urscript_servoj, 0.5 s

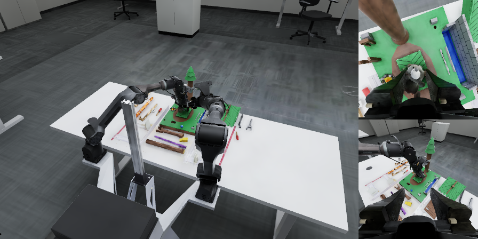R joints 10 68 -43 67 31 -81, 310 -135 276, 63 56 -54, 67 -74 1, 61. L joints -29 143 -131 1 62 -14, 504 13 61, 29 -11 -95, -33 -94 1, 43. Camera -614 -423 926, 72 31 -62, 38 -92 -1
servoj([0.1720, 1.1832, -0.7437, 1.1697, 0.5469, -1.4105]) # right
rq_move(99) # right
servoj([-0.5121, 2.4994, -2.2940, 0.0099, 1.0904, -0.2440]) # left
rq_move(145) # left

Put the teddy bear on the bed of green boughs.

rq_move(102) # right
servoj([-0.5131, 2.4958, -2.3170, 0.0274, 1.0941, -0.2484]) # left
rq_move(255) # left
